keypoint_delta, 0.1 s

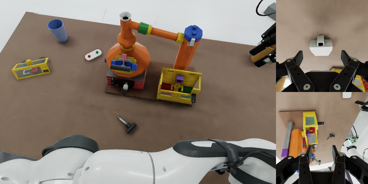R 351 410 327, -53 85 -9, -12 -18 -98, 48. L 331 702 92, -3 86 50, -100 0 -6, 87. Camera 763, 1 89 46, 100 -1 0

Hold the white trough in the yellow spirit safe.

R500500500501501505500499496 L505512503493501496501501502
